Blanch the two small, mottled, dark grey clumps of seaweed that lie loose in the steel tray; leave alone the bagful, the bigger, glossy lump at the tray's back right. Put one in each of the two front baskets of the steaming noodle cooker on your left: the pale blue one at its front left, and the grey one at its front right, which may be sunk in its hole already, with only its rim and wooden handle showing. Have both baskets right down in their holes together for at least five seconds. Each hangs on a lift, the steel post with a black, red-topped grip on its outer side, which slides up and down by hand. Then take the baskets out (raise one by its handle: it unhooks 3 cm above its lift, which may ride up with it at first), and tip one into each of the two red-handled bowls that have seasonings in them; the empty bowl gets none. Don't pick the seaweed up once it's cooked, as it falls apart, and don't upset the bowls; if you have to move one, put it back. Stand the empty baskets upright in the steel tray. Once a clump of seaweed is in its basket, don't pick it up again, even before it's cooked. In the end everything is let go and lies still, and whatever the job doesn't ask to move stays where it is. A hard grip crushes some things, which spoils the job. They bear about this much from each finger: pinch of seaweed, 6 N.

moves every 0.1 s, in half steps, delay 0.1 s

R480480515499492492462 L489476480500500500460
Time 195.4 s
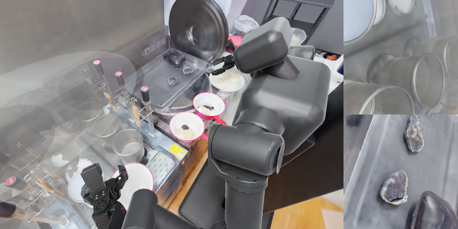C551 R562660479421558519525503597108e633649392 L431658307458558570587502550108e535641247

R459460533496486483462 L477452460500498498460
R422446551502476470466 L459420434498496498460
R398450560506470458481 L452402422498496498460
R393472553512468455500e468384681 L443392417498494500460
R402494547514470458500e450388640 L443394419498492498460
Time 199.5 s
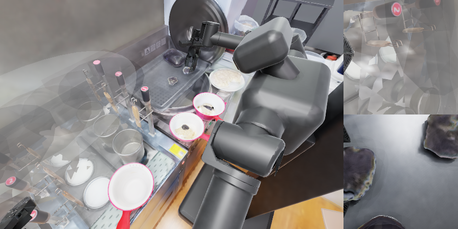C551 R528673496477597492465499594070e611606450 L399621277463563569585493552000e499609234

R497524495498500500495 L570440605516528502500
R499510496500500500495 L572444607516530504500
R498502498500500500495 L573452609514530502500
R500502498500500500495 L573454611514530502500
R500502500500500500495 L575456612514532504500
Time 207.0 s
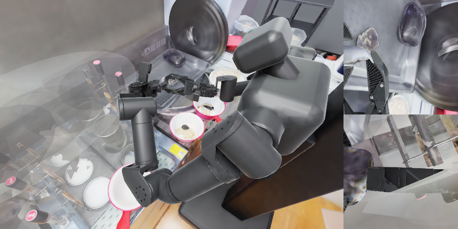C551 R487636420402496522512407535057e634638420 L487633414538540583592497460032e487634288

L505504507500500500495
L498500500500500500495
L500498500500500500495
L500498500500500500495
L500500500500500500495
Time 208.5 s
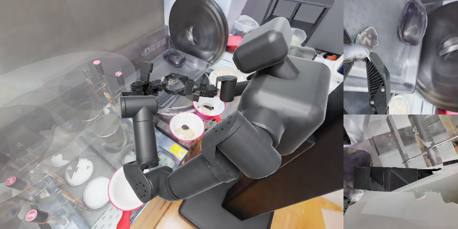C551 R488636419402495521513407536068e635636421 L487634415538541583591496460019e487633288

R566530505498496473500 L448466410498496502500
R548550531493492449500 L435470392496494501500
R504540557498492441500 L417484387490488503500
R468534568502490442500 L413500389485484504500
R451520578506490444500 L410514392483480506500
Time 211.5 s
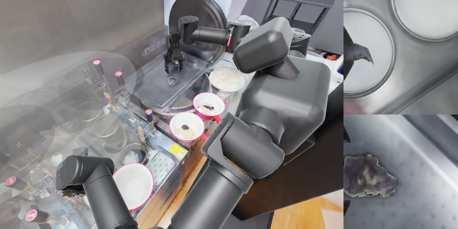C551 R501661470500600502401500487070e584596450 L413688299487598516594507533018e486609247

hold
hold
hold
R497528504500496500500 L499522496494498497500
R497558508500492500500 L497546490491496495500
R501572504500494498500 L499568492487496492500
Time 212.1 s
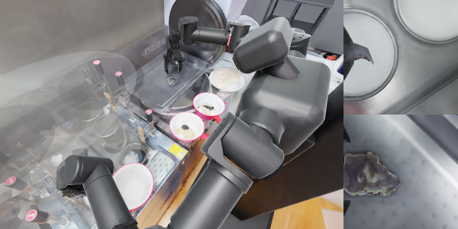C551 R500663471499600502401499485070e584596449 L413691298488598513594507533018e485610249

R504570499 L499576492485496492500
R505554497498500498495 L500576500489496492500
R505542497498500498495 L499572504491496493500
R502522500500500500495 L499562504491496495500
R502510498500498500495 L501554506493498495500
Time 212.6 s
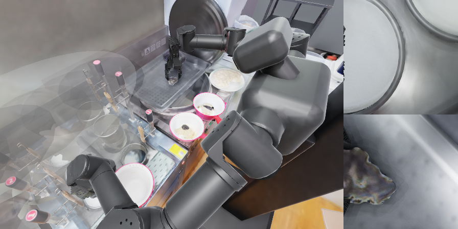C551 R500676471499600501401499484066e581600447 L413709297494600502593505537018e482618260

R502504498500498500495 L499530504496500497512
R502504500500500498495 L498510502498500500512
R502504500500500498495 L496498499500500502510
R500502500500500500495
R500502500500500500495
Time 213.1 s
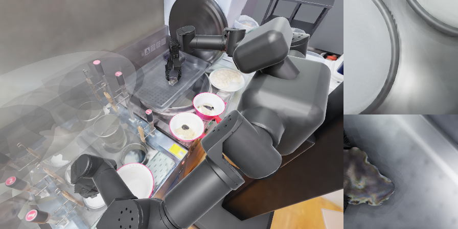C551 R500677471499600501401500484060e581600447 L413715297495600500593504537029e482621265

hold
hold
hold
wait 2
R498466498500500502500 L502466500502504500500
R497434495501502506500 L502430500504508501500
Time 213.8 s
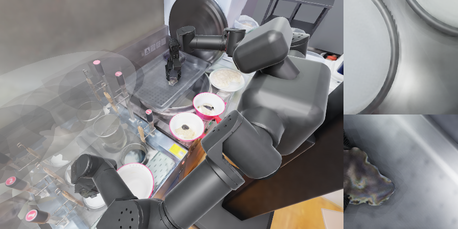C551 R501676471500600501401500484057e583600448 L413713297495600500593504536030e482619263

R480418483500510530500 L497396518512512502495
R469422465497514550500 L501380536520516501495
R473442448496520556500 L511380566526518500495
R473458437496522558500 L520390590531520498495
R478472430496524558500 L533404608533522497500
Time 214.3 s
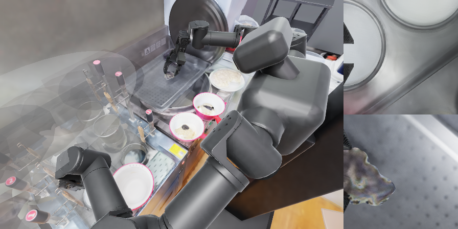C551 R493659464464593502407465497057e602600452 L415688307497599517597499525025e481609253

R484478429496524558500 L535408608533520499500
R489480424496524558500 L543416611533520497500
R491482422494526558500 L549418612533520497500
R495484421492526555500e545560466 L552422615533520497500e501528520
R501484419490526555500e529578456 L554424617535520497500e502536527
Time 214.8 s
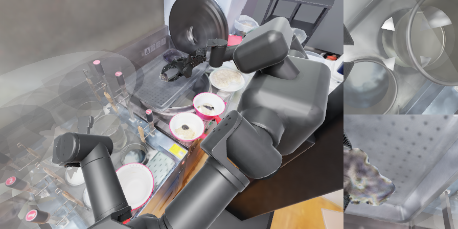C551 R486650448422560515442420517057e622608448 L426666335505590544599491506022e481609253

R506482416488526557500 L562432616535518497500
R510482417486526555500 L563432614535518497500
R514484417487526551500 L571434611533520497500
R513484421485526548500 L575436610533520497500
R513492437487520536500 L582436605535518497500
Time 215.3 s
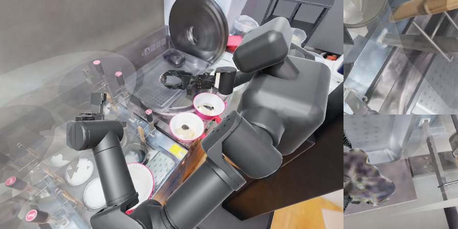C551 R487641430407515534496405531057e624629434 L442649364518573566598488486022e482618262

R512498457491514523500 L589440602535518497500
R507500481497508510500 L598444595533518497500
R501504492 L602444593531518496500
L601446587531518496500
L601450583531516496500e536554560
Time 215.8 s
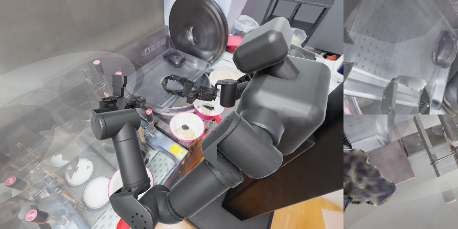C551 R489639423409504542512407535057e623640422 L465634389531551580595493468022e486629273

L580464562523512497500e533544549
L559472543516508498500
L527486520508504499500
L513498506
L502500500
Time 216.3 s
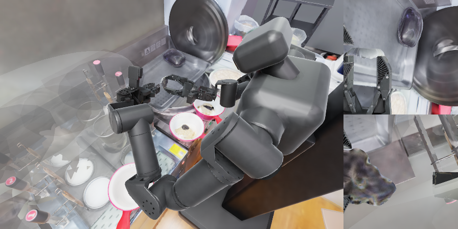C551 R489639423409504542512407535057e623640422 L480627400538538584592496460022e491637283

hold
L511510524
L520522547
L528526557
L528524557
L525520548500502500495
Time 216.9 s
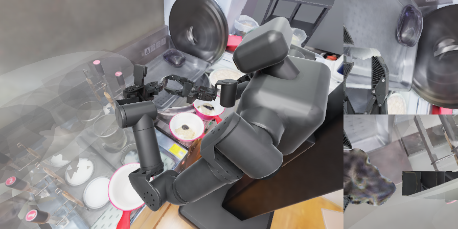C551 R489639423409504542512407535057e623640422 L484631409538537585592496460022e492639288

L521518539498502500495
L509510521498500500495
L503504508500500500495
L498502502500500502495
L498502502500500500495
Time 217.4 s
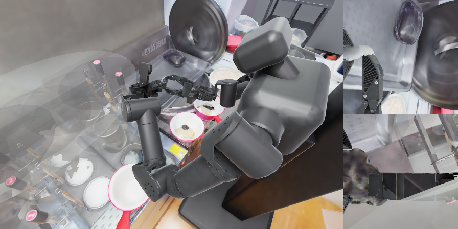C551 R489639423409504542512407535057e623640422 L487634415539538584591496459016e493639293

L498502500500500500495
L498500500500498500495
L500500500500500500495
hold
hold
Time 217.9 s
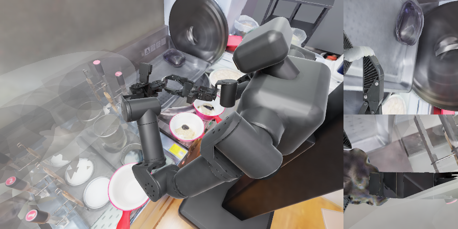C551 R489639423409504542512407535057e623640422 L487634415539538584591496460008e493639293

hold
hold
R502500500500500500514
R502500500500500500514
R533498484500498500511 L488486472
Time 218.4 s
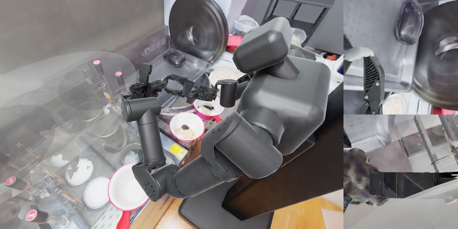C551 R489639423409504542512407535062e623640422 L487634415539538584591496459007e493639292

R563498471 L474472444
R575506497477506491500 L444466413497496504500
R575508529454514481500 L430468395493496505500
R552494572448514482500 L413486391484494510500
R529494595447512486500 L402504397476492513500
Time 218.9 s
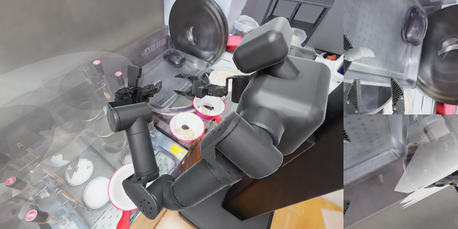C551 R503641424412521543506416554070e632638421 L477628397538542582591496459007e489634280

R534486616453514489500e530506472 L396526404470492514500
R546486614457512492500e525510465 L394540408465492515500
R571490611456512494500 L408560410464492515500
R589490612458514494500 L416570411462494515500
R608490608460516496500 L432588409462496511500
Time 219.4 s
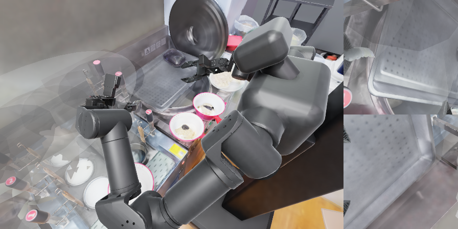C551 R514641447419548532502447585070e640638415 L453638373527568568594497465007e480619265

R617494604462516497500 L442596411462496511500
R624500596467516501500 L462608414463500507500
R627504589471514504500 L473614419465502505500
R628518579473512504500 L492624430469502502500e511512492
R624520576477512507500 L511630437472504498500e514524498
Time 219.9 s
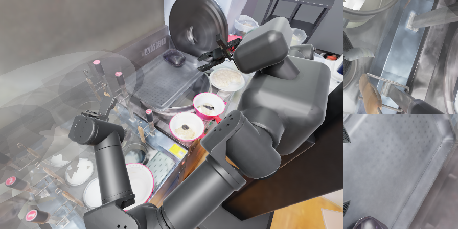C551 R542641468421557522510476597070e648638405 L442663352520588544594495467007e479612259

R597520556483510506500e514504462 L525632453477506495500
R569514538491508505500 L523626463479506495500
R532506517 L520612475484506498500
R513504506 L515602482488506498500
L507592491490504499500
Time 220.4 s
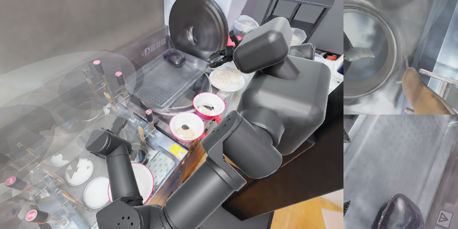C551 R559645478420556521516487598070e651638398 L446692342524594526592487464007e482619261

L505586497492502501500
L500572500494500501500
L500564500494500501500
L500536500
L500512500
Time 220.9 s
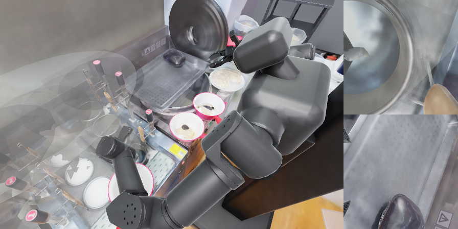C551 R559645478420556521516487598070e651638397 L447711341524595520592485463007e484625267

L496500499
hold
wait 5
L498500500500500500512
L498500500500500500512
L498466500510492497509
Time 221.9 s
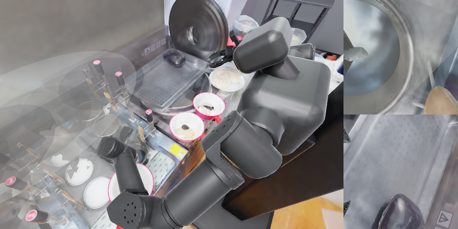C551 R559645478420556520516487598070e651638397 L446711341524595520592485463012e484625266

L500434498521484497500
L485402494528476500528
L482386495533470499528
L454382485536464503521
L437388477539460508508
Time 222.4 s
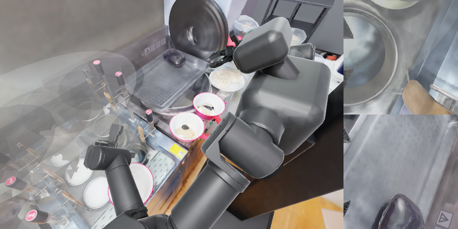C551 R559645478420556520516487598070e651638397 L443690341518587545597490480040e488620253

L428410453537456511500
L428430435535456511500e579518441
L436448410536452513500e606544451
L440452394538448516500
L458464373534448517500
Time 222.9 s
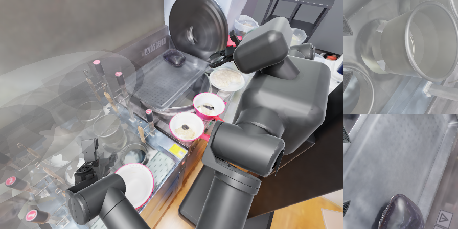C551 R559645478420556520516487598070e651638397 L424669328485566573598503518045e506622239

L465468366534446519500
L478480357532446519500
L484484356529446520500
L485488363525446520500
L484490370526448518500
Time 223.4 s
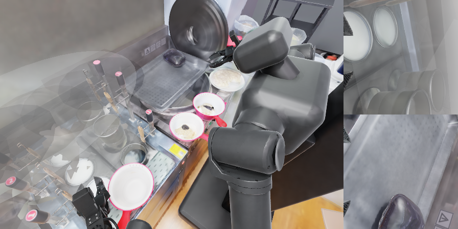C551 R559645478420556520516487598070e651638397 L416661294440538570578508562045e538635239

L484494403520460513500
L486498431515470510500
L490494470507486507500
L499500490
L500498500
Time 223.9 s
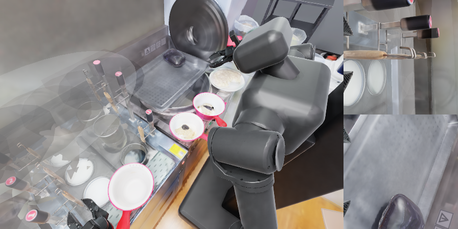C551 R559645478420556520516487598070e651638397 L413660276420523555558505581045e549641248

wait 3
L479506517
L459514533
L449516543
L449516543
L456514536
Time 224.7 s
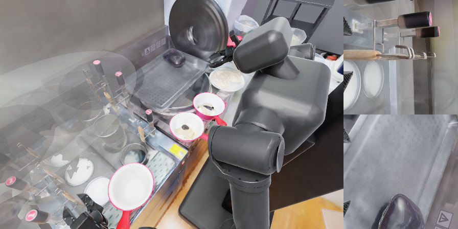C551 R559645478420556520516487598070e651638397 L405662282420523555558506581045e543643249

L464512529e461502503
L480508515500500498460e478498497
L493504507500500498460
L500504502500500498465
L500502502500500500484
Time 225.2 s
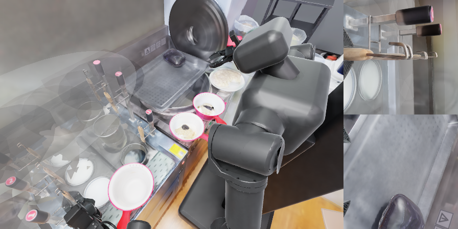C551 R559645478420556520516487598070e651638397 L399664286420523555558505581015e536643250

L500502502500500500486
L500502502500500500486
L500502500500500500486
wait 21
L500464500
L500430500
L500384502
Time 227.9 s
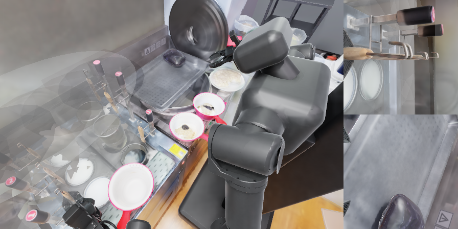C551 R559645478420556520516487598070e651638397 L399662286420525555557504582014e536643249

L497358504501502506490
L498350502501502506490
L496352499499500506490
L498350502499500506490
L499348506501502506490
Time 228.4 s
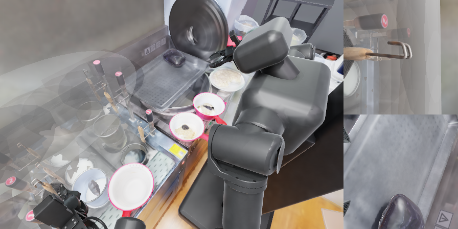C551 R559645478420556520516487598070e651638397 L399633286421526555558503582014e531638243

L515354535500512512490
L530360561500518516490e449484501
L549376582501524522490e469496508
L558380587502528529490
L572398589500530530490
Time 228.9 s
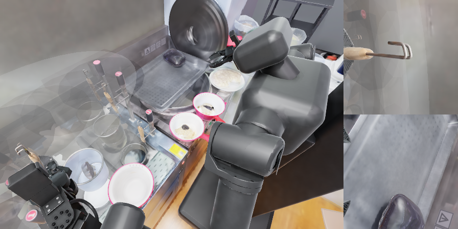C551 R559645478420556520516487598070e651638397 L406603298426519565567509573014e520634242

L580406588500530530490
L590418590500532530490
L594424590500532530490
L600432591500532528490
L604438592500532528490
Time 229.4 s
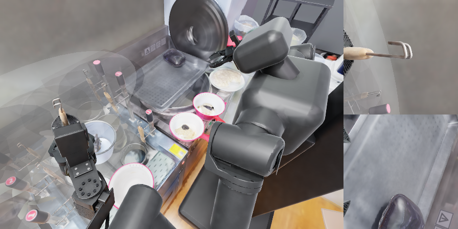C551 R559645478420556520516487598070e651638397 L426584320444503583580527553014e521634242

L606444592502532529490e493512517
L610448592502534527490e489512519
L612456593505534525490
L614462593505534525490
L616478593505534523490
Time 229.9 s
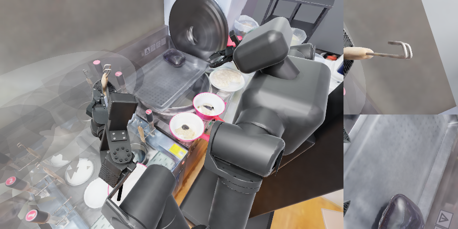C551 R559645478420556520516487598070e651638397 L452573343469492595584544531014e519637245

L618484594505534521490
L618496596508534517490
L618500594508534515490
L623512588507534511490
L626516583506532513490
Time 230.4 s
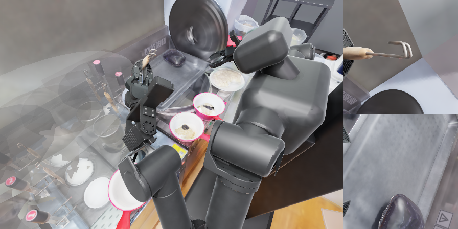C551 R559645478420556520516487598070e651638397 L478573366498485599582556510014e516638249

L629526575505532511490
L632534569505532511490
L633538559505532511490
L632542553505530511490
L625542546508528511490
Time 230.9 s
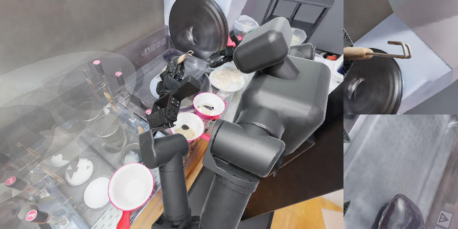C551 R559645478420556520516487598070e651638397 L508582384524484596576564492014e512639253

L621540542512528514490
L591526527508520511490
L564514515507514507490
L534498505505508505490
L514492500
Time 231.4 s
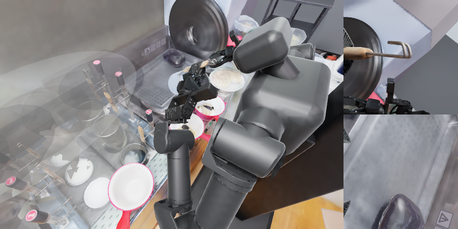C551 R559645478420556520516487598070e651638397 L530592392541482589568572483014e511642259

L505488497
L505490495
L505490495
L505490495
L503490496
L502494498
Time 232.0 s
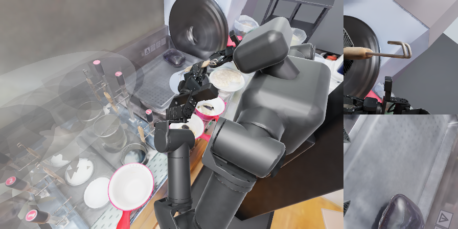C551 R559645478420556520516487598070e651638397 L531591392542482589567572483014e511642260

L500496498
hold
hold
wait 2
L524518501511504510490
L546538503519510521490
